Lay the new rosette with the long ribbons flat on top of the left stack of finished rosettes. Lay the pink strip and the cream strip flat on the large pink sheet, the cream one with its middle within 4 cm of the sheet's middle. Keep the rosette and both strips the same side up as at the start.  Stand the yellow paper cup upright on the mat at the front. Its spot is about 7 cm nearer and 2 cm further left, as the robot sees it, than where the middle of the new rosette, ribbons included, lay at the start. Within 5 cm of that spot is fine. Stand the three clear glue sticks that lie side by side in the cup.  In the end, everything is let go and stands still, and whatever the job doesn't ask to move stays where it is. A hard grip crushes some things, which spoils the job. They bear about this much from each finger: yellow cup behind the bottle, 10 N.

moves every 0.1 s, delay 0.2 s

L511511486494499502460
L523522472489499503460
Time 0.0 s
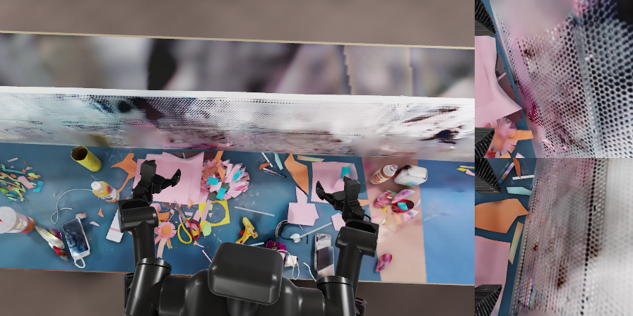C570 R602818343486558580598500518106e586777213 L433820358528560575594500465105e434779229

L536529461486499503460
L538533456483498504460e499498487
L542534455483499504471e498498492
L540533455483500505481
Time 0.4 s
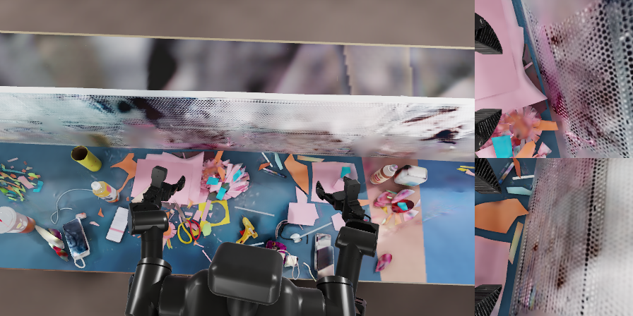C570 R602818343486558580598500518106e586777213 L444831343521575562595499469059e436780225

L540534454483500505491
L541533457483499504500
L534536465485499503500
L528539473488499503500
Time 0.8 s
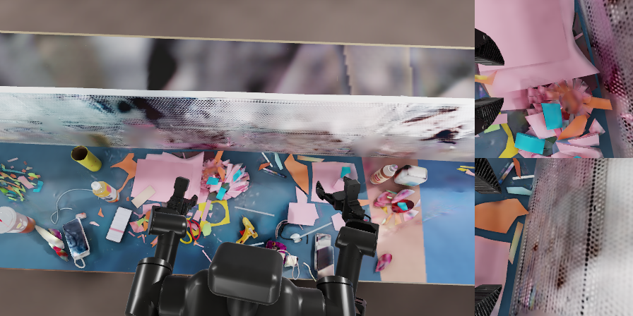C570 R602818343486558580598500518106e586777213 L457845323512590541596500472041e441780224

L514535485492499502500
L508528495496500500500e501501507
L499514500e495500505
L496504500
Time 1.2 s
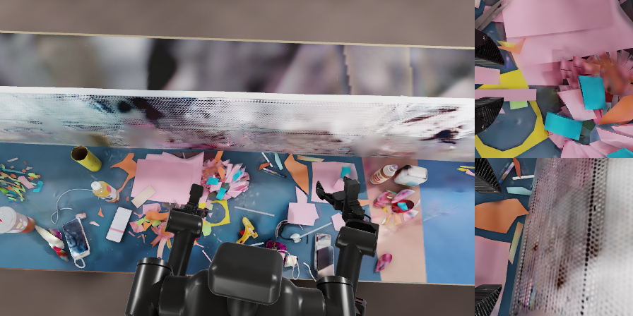C570 R602818343486558580598500518106e586777213 L465858316509595531596500472040e447781225

L498500501
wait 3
L501502501
L504503502
L506503501
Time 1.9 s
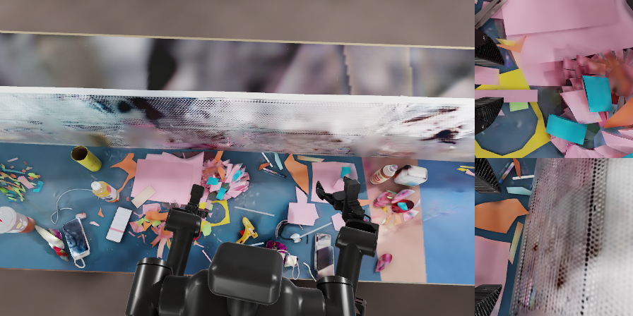C570 R602818343486558580598500518106e586777213 L464861316509595530596500472040e446781226

L507503501
L508504501e496500504
L507504501e493500505
L504503501
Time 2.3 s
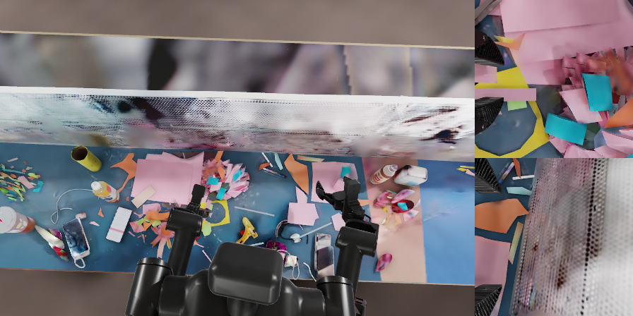C570 R602818343486558580598500518106e586777213 L467862317509595530596500473040e447781227

L506504501
L507503501
L508503501
L508504501e496500505
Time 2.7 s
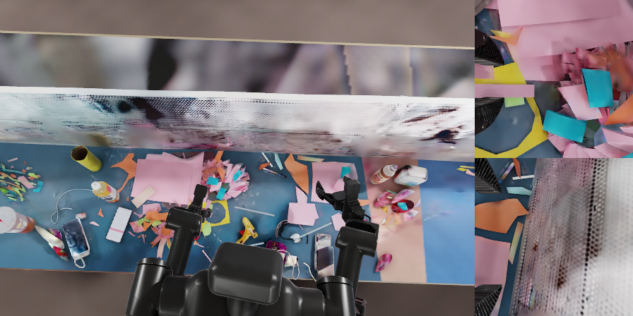C570 R602818343486558580598500518106e586777213 L467863317508595530596500473040e446781228

L507504501e493500505
L503505501
L504506501
L504505499
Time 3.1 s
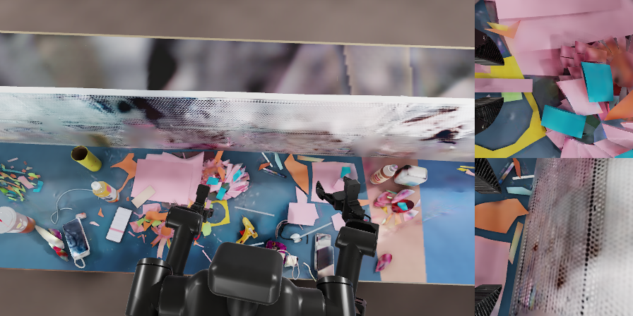C570 R602818343486558580598500518106e586777213 L469865317508595531596500473040e445781229

L504504500
L503504500e490499505
L503505499e487499505
L499505500
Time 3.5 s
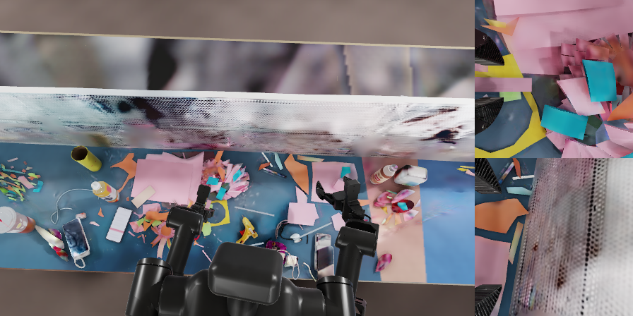C570 R602818343486558580598500518106e586777213 L470867317509595530596500473040e445781229

L500500500
L500500500
hold
hold
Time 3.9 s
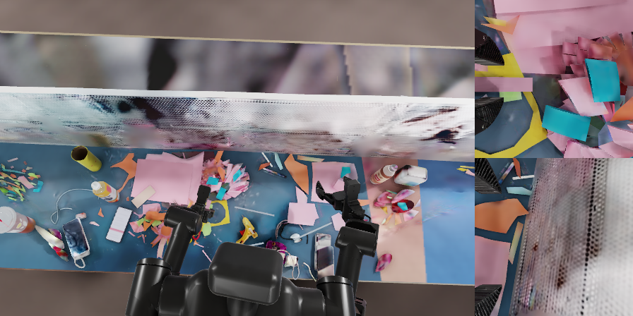C570 R602818343486558580598500518106e586777213 L470868318508595531596500473040e442781231

L502499500
L502498500
L501499500500500500472
L501499500500500500472
L501499500500500500480
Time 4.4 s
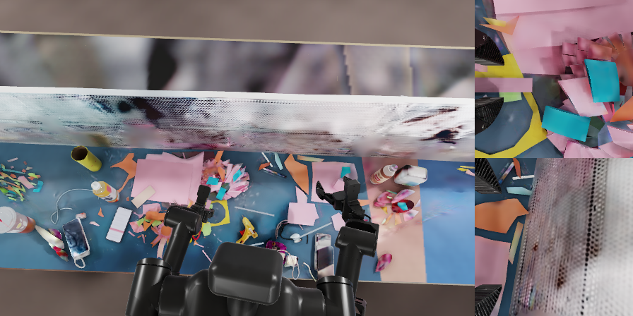C570 R602818343486558580598500518106e586777213 L470868318508595530596500473033e442781231

L501499500500500500493
hold
hold
hold
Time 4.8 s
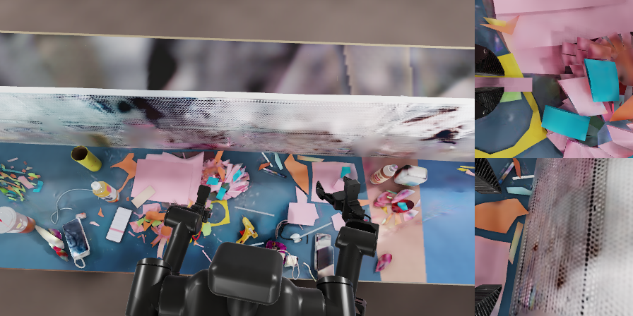C570 R602818343486558580598500518106e586777213 L470868317508595530596500473014e442781231

hold
L500494500
L500488500
L500475501e492499501
L499465500e492499502
L496476503
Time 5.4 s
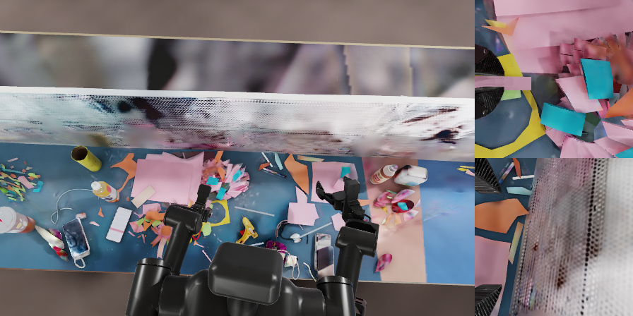C570 R602818343486558580598500518106e586777213 L471864317509595530596500472014e442781231

L498492504
hold
hold
hold
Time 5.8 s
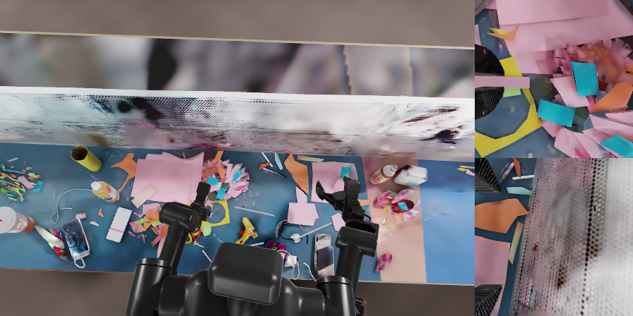C570 R602818343486558580598500518106e586777213 L470857318508595530596500472014e440781231

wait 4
L500503500500500500518
L500506501500500500518
L501506501500500500513
L502506501500500500505
L502507501e488498505
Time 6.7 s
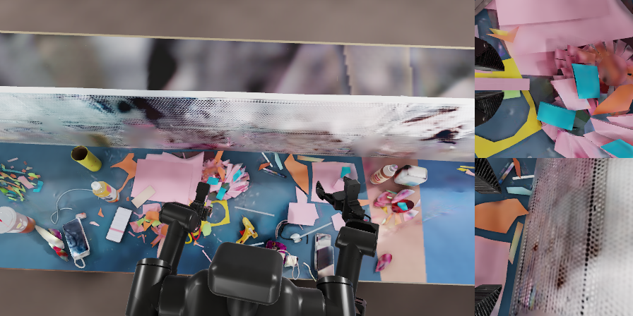C570 R602818343486558580598500518106e586777213 L470858318508595530596500473028e439781232

L503506500e486498506
L499507501
L502507501
L502506501
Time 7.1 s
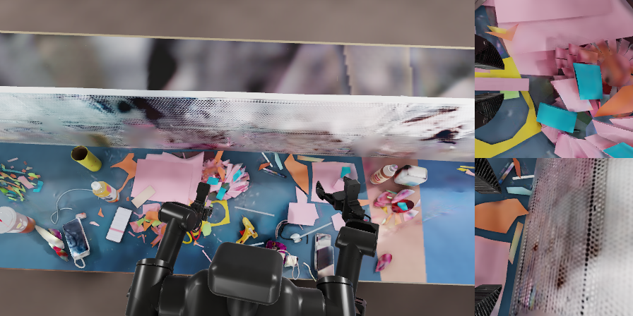C570 R602818343486558580598500518106e586777213 L470861318508595530596500474030e436780233

L502506501e490498506
L502507501500501500500e488497507
L499507501
L502506500
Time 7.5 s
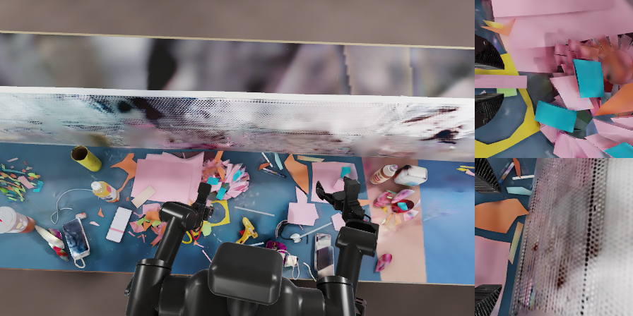C570 R602818343486558580598500518106e586777213 L471863319508595530596500473030e435780235

L503507500
L501507500e491498505
L501507500e490497506
L499507500
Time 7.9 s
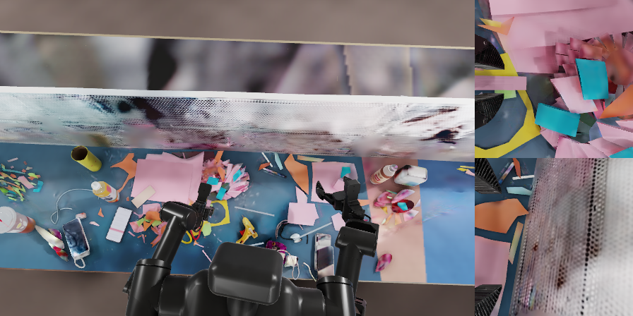C570 R602818343486558580598500518106e586777213 L471866319508595530596500473030e433780236

L502505498
L502504499
L501505500
L501506500
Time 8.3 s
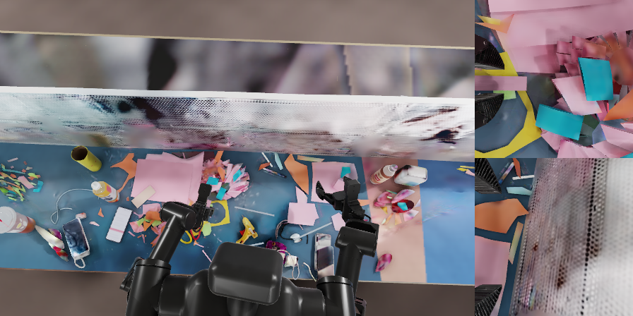C570 R602818343486558580598500518106e586777213 L471868319508595530596500473030e431779237

L501506499e493498504
L501505499e493498504
L500500500
L500500500
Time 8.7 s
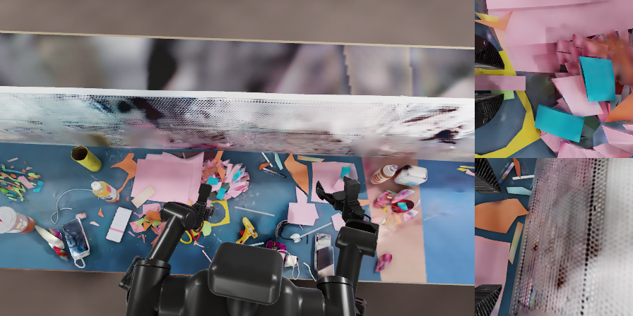C570 R602818343486558580598500518106e586777213 L471870320509595531596500473031e430779238

hold
hold
L501501499500500500482
L501501499500500500482
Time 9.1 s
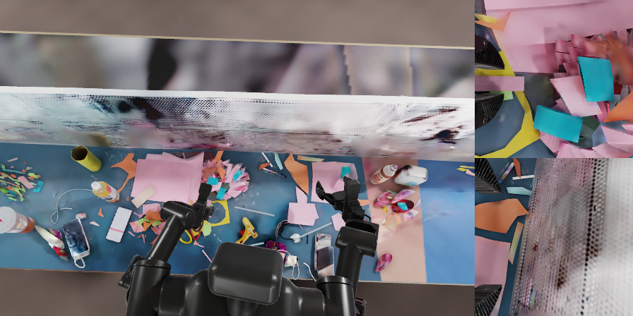C570 R602818343486558580598500518106e586777213 L471870320508595531596500473031e429779239

L501501499500500499486
L501501498500500499494
L501501498500500500494
L500501498500500500494
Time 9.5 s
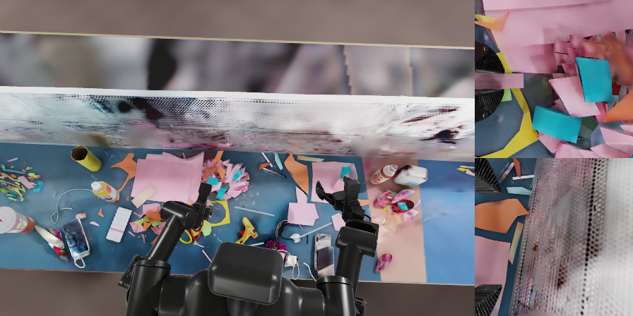C570 R602818343486558580598500518106e586777213 L471869321509595531596500473019e429779239

L500495498500500500504
L500489498
L500474502
L500462504
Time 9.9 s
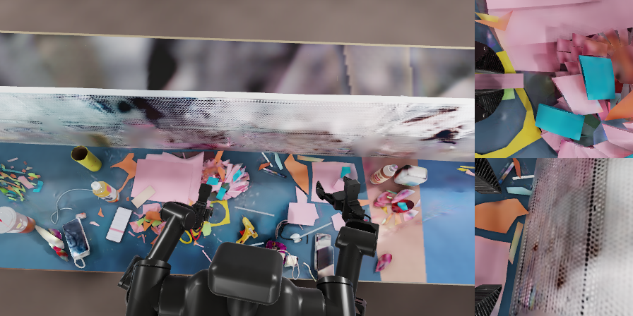C570 R602818343486558580598500518106e586777213 L471868319508595530596500472019e429779238

L500473506
L499491505e496499502
L499499502e496499502
L499499502
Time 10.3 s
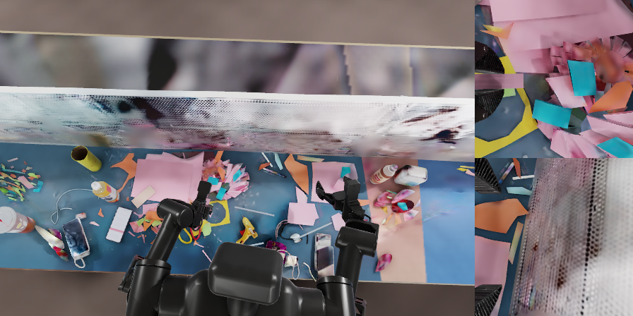C570 R602818343486558580598500518106e586777213 L471859319509595531596500473019e430779237

L500498503
L500498503
L500498503
L500498502
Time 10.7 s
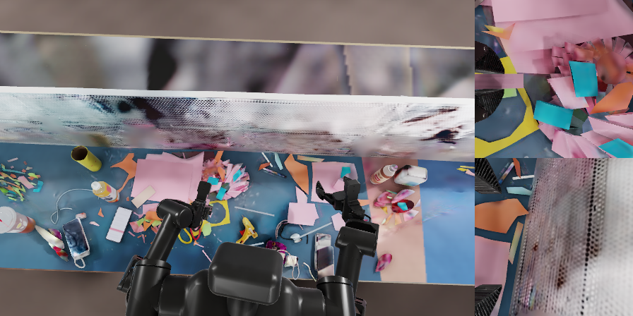C570 R602818343486558580598500518106e586777213 L471859319508595530596500473019e429778237

L500499501
hold
hold
hold
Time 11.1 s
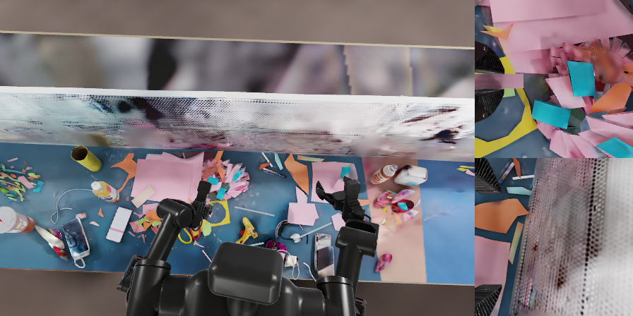C570 R602818343486558580598500518106e586777213 L471858320509595531596500473019e428778238

L490492509500502500500
L479484519500504500500
L463488535501505501500
L456497542500507501500
L450503543500508502500e459470544
L451503543500508502500e465468542
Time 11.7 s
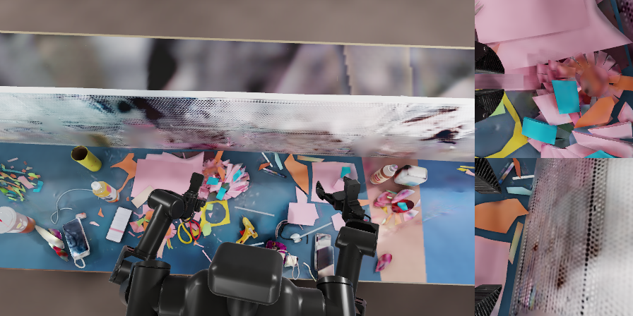C570 R602818343486558580598500518106e586777213 L462855329512595530594499466019e421774247

L453510538500508502500
L458515537500508501500
L473524520499505502500
L487528508500503502500
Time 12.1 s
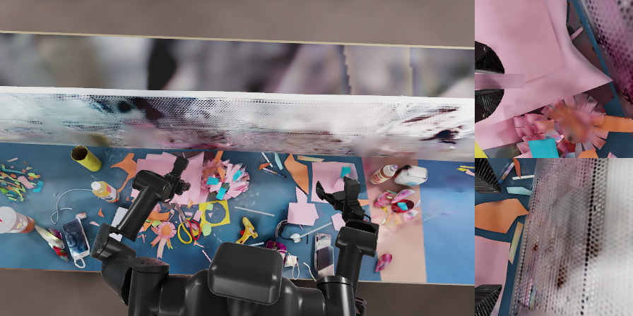C570 R602818343486558580598500518106e586777213 L443859348516595528589498454019e410763263

L500525498
L499517497
L500507500500500500516
L501502499499500500516
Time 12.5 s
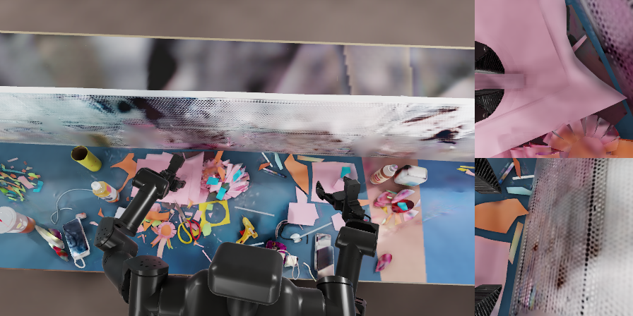C570 R602818343486558580598500518106e586777213 L439867351515595528588500452019e411762268

L501501500499500501512
L501501500500500500505
hold
L500501498
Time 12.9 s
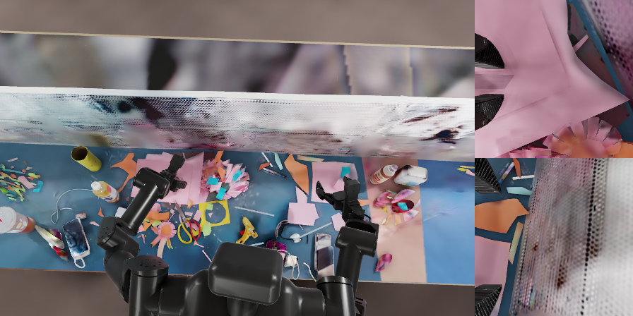C570 R602818343486558580598500518106e586777213 L440868351515595528588500452033e412762269

hold
hold
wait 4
L496483499500502501531
L492466497499504501531
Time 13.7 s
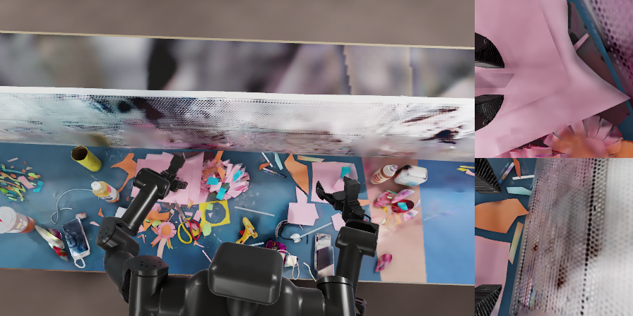C570 R602818343486558580598500518106e586777213 L439868351515595527588500452034e410761268

L472466493499507501523
L456475485498509502508
L443489478498510504500
L445498476497511503500
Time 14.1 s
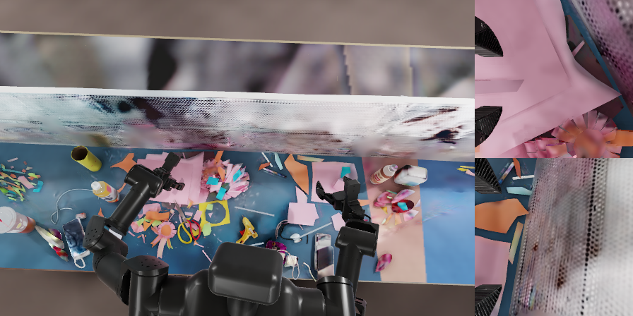C570 R602818343486558580598500518106e586777213 L432857348517596524584499445063e403756266

L443503473496510503500
L442504475497509503500
L451514478497508502500
L461523481497507502500
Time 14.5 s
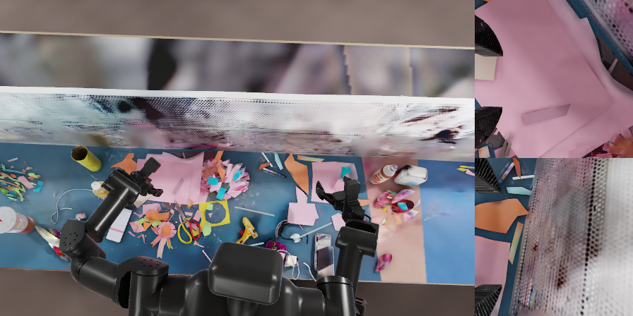C570 R602818343486558580598500518106e586777213 L410855340517597519574500433064e392746262

L480525488498504502500
L493524495
L502513499e509513502
L500503500
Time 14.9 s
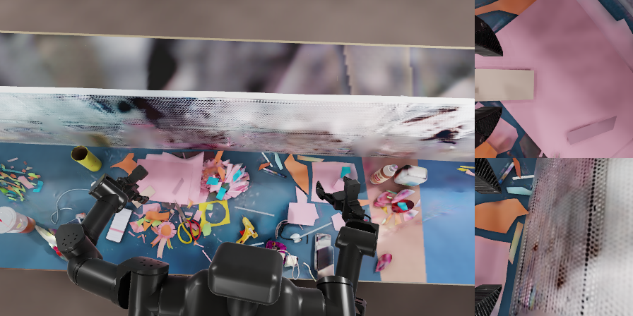C570 R602818343486558580598500518106e586777213 L397864335516598515569501427064e392746260

hold
hold
hold
hold
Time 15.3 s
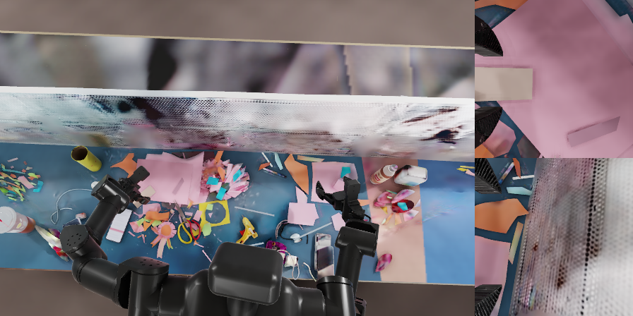C570 R602818343486558580598500518106e586777213 L397865335515598515569501427064e393748261

L499503498
L499506497
L500506497500499500500
L500506498
L500506498
L499505499
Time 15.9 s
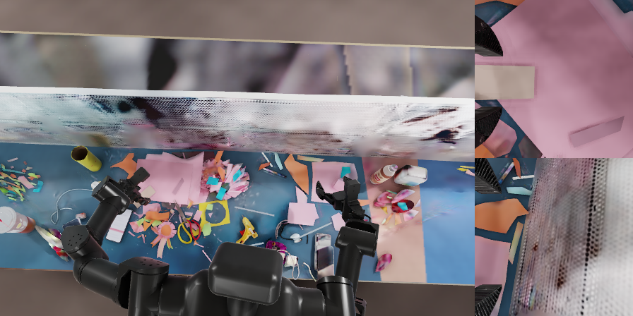C570 R602818343486558580598500518106e586777213 L397867334515598515569500428064e394749260

L499505500500499500500
L500507500
L500505501
L500503501
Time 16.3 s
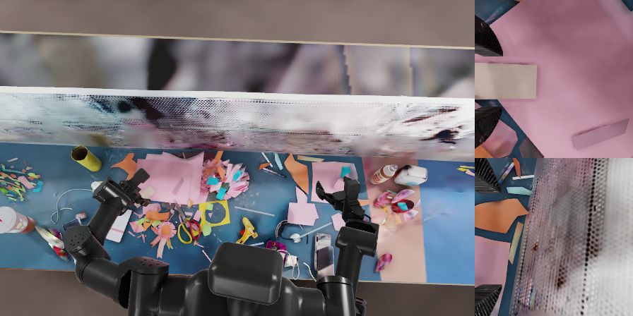C570 R602818343486558580598500518106e586777213 L396869333515598515570500429064e395751261

L499503501
L500504501
L500504501
L500500500
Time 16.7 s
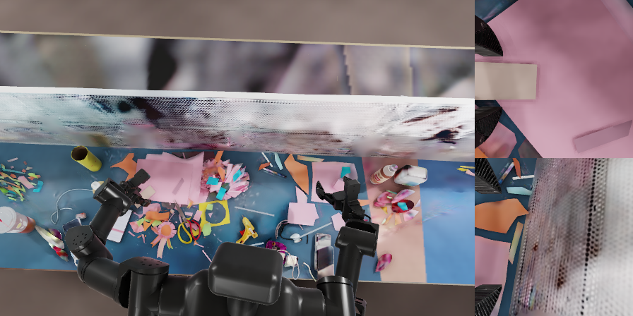C570 R602818343486558580598500518106e586777213 L396871334515598516570500429064e396752261

L500500500
hold
hold
L500499500
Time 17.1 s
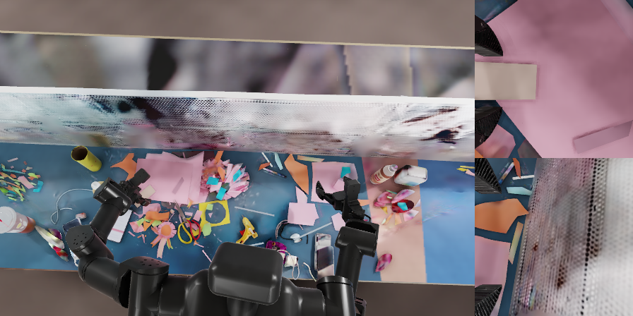C570 R602818343486558580598500518106e586777213 L396871334516598516570500429064e396752261

L500497500
L500497500500500500476
L500498500500500500476
L500499499500500500482
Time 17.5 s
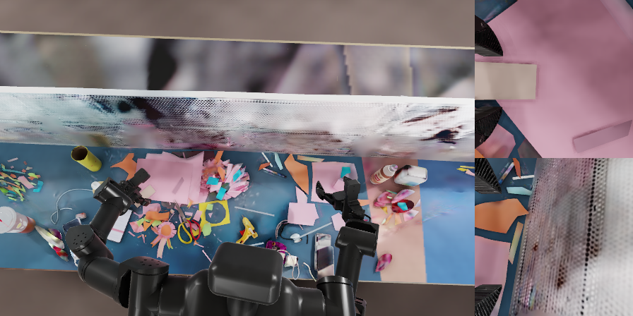C570 R602818343486558580598500518106e586777213 L396870334515598516570500429062e396752261

L500500499500500500493
L500500500500500500495
L500500500500500500495
L499500500500500500495
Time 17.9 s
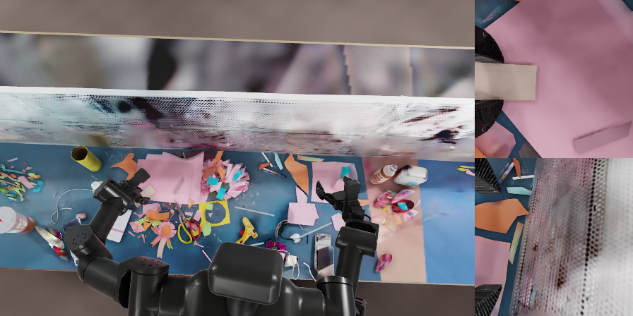C570 R602818343486558580598500518106e586777213 L396870334515598515570500429046e395751261

L499494500500500500505
L500488500
L500474501
L500464502
L499475503
L501492502
